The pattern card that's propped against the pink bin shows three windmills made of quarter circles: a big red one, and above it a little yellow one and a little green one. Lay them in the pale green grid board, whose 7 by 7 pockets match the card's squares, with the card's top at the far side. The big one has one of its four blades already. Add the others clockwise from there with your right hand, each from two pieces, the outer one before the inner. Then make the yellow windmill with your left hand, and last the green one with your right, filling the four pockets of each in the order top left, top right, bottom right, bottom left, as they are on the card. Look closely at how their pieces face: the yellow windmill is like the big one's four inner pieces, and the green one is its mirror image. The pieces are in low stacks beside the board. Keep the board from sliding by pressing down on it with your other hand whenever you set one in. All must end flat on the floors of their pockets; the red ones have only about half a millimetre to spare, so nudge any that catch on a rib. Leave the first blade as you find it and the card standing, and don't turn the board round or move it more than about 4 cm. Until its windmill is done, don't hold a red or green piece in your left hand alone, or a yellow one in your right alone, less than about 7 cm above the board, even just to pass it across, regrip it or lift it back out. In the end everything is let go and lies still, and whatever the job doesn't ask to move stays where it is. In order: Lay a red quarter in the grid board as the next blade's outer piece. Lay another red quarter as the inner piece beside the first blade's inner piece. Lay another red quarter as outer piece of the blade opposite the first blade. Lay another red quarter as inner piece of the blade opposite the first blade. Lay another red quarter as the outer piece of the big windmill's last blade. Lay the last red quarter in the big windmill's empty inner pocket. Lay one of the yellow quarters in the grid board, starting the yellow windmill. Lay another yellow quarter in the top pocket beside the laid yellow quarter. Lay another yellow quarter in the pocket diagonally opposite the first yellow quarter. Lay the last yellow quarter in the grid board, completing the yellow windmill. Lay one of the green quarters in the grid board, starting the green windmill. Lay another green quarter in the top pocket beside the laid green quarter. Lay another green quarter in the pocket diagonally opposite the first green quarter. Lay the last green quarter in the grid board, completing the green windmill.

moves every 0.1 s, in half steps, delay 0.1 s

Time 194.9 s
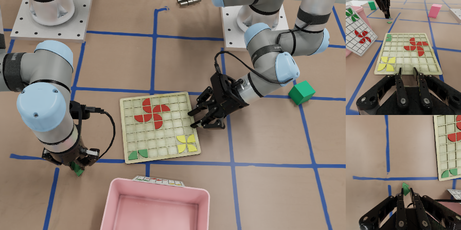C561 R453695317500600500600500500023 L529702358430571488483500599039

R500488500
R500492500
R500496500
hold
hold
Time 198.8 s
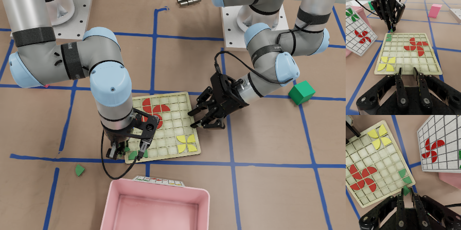C561 R482700333500600500466500406023 L529702358430571488483500599039

R523510521503548501490
R521508517503540501490
R518508516501534502490
R512508512501526502490
R509506509500518500490
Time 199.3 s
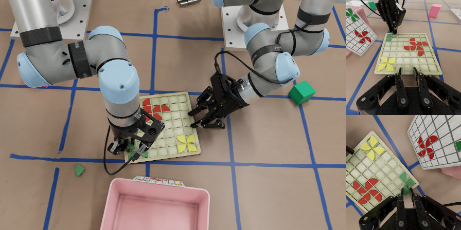C561 R485701335500600500446500416023 L529702358430571488483500599039

R505506506500512500490
R502504505500506500490
R502504504
R502504504
hold
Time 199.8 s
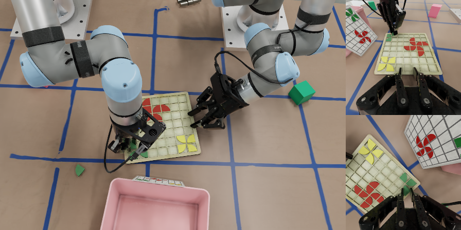C561 R485701336500600500442500419023 L529702358430571488483500599039

hold
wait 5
R500504500
R498508501
R500508500
R500506500
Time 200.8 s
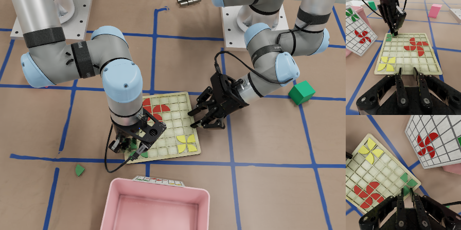C561 R485702336500600500442500418023 L529702358430571488483500599039

hold
hold
R500500500500500500514
R500500500500500500509
R500500500500500500509
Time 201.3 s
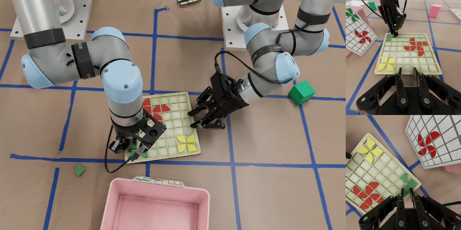C561 R485702336500600500442500418023 L529702358430571488483500599039

R500500500500500500509
R494500492500500500509
R489500485
R489500485
R492498486
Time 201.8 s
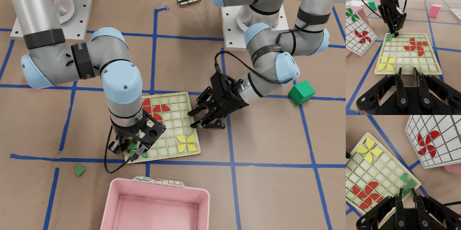C561 R485703335500600500442500418032 L529702358430571488483500599039

R494498492
R498498495
hold
hold
hold
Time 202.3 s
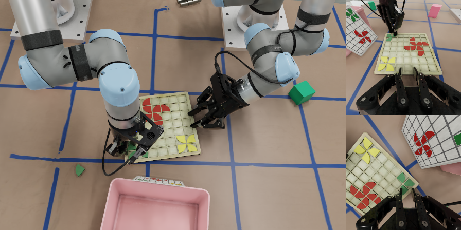C561 R484702334500600500442500418032 L529702358430571488483500599039

R501496502500500500507
R501492502500500500507
R501478502500500500507
R501466502500500500507
R502448499
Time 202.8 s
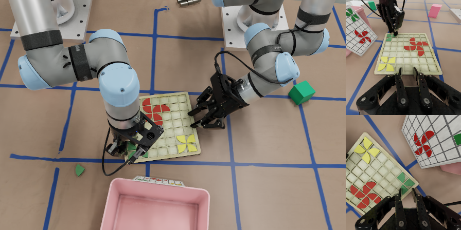C561 R484702334500600501442500418039 L529702358430571488483500599039

R502436499
R502446499
R502460499
R503476501
R503486501
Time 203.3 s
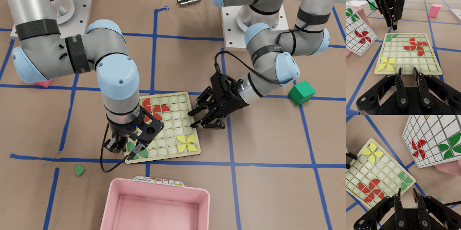C561 R484695334500600501442500418039 L529702358430571488483500599039

R503492501
hold
hold
hold
R498504501
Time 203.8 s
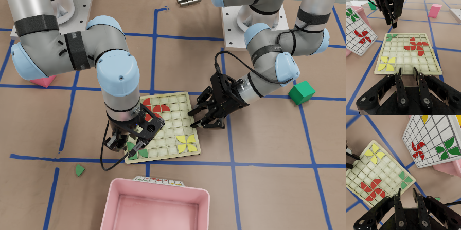C561 R484693334500600500442500418039 L529702358430571488483500599039

R498504501
R498504501
R498504501
R498504501
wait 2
R494504496502504499500
R482506489500516500500
R464510474500534500500
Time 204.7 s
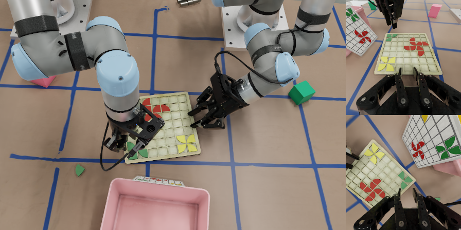C561 R484694334500600500441500419039 L529702358430571488483500599039

R442514460500554500500
R420520449500574500500
R400524440500590500500
R386526433500600500500
R379528432500604500500
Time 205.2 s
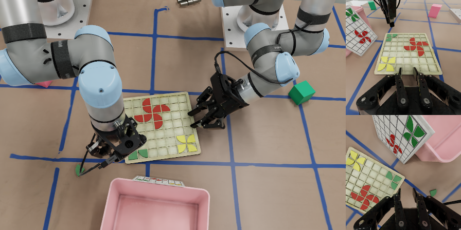C561 R473697327500600501417500444039 L529702358430571488483500599039

R381526436500602500500
R388524443500594500500
R404520453500582500500
R427516465498562501500
R452510476498540501500
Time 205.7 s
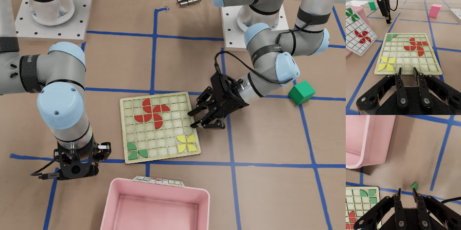C561 R456701319500600501401500489039 L529702358430571488483500599039

R471504485498524501500
R485502491500512500500
R493500494500506500500
R497498497
hold
